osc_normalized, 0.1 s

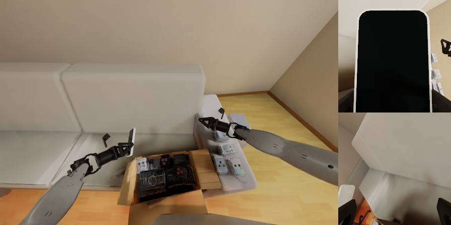R 561 -150 433, 54 82 -19, 44 -46 -77, 89. L 409 282 401, 63 -68 -38, -19 -60 77, 79. Base. Camera 158 59 971, 66 0 -75, 0 -100 0

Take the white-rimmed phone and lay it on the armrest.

[-0.023, 0.039, 0.015, 0.095, -0.018, 0.022, -1.00, 0.058, -0.122, 0.025, -0.067, -0.039, -0.024, -0.01, 0.000, 0.000, 0.000]
